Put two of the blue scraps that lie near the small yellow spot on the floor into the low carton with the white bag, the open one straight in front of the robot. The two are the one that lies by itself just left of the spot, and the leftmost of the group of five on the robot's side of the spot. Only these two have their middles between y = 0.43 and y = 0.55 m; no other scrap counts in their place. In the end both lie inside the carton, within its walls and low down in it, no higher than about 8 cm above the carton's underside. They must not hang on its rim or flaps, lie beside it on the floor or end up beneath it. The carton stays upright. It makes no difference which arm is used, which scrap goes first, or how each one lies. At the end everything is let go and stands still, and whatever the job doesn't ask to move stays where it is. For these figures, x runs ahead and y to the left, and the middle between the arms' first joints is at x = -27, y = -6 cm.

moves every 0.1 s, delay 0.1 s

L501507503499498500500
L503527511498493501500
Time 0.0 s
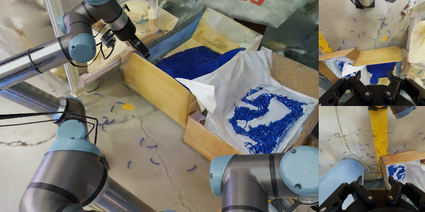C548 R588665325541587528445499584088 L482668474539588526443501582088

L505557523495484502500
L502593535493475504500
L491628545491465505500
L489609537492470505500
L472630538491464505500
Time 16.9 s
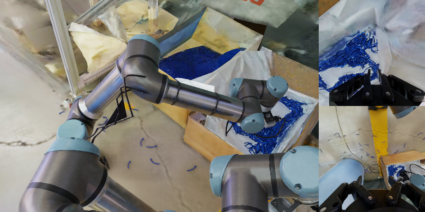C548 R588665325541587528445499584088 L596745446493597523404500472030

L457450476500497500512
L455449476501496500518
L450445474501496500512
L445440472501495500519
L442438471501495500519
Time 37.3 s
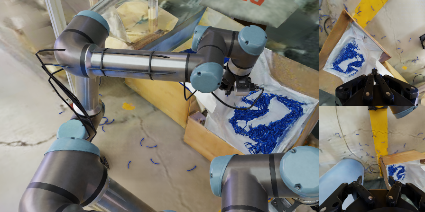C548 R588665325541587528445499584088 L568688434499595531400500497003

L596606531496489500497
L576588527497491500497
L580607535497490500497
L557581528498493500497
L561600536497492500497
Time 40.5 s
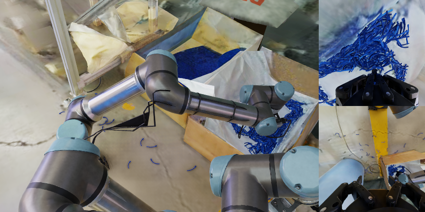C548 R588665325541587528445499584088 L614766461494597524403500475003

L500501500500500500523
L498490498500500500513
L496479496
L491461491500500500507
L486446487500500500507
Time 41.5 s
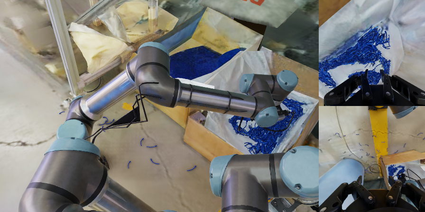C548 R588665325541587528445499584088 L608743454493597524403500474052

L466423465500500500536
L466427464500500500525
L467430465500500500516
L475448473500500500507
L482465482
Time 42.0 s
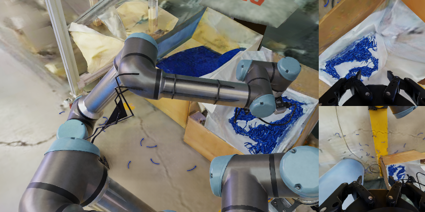C548 R588665325541587528445499584088 L599723444494597524403500475087

L489480490
L494490495
L497495498
L498498499
hold
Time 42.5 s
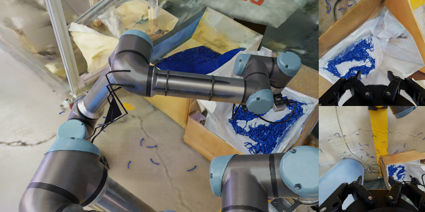C548 R588665325541587528445499584088 L596716441494597524403500475088

hold
hold
hold
hold
hold
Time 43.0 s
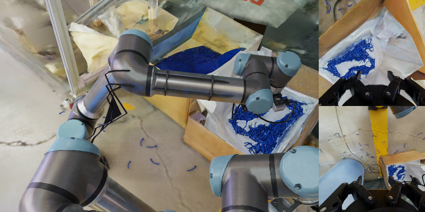C548 R588665325541587528445499584088 L596716441494597524403500475088

hold
hold
hold
hold
hold
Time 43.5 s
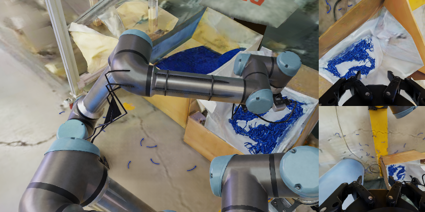C548 R588665325541587528445499584088 L596716441494597524403500475088

hold
hold
hold
hold
hold
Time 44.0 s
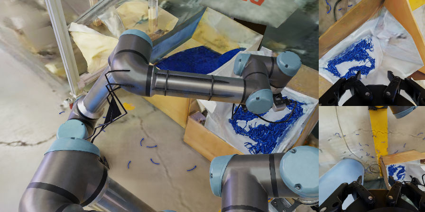C548 R588665325541587528445499584088 L596716441494597524403500475088

done
